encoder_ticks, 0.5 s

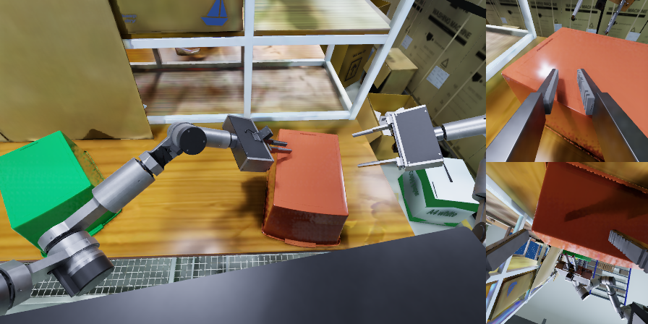R joints 127 -55 -63 -60 70 114 78, 523 -429 140, 31 79 -53, -94 20 -27, 92. L joints -128 -113 142 -63 -48 46 34, 556 -208 156, 13 -88 -46, -99 -15 0, 21. Torso joints 654. Base. Head -10 52. Camera 143 -10 655, 61 -11 -79, -18 -98 0
3488,1419,1333,1370,2847,3348,2931,92,595,767,3661,1337,1503,2575,2434,21,654,0,0,2048,1935,2639

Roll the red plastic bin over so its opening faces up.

3463,1412,1340,1344,2850,3337,2931,92,597,797,3661,1279,1510,2608,2407,22,654,0,0,2048,1935,2638
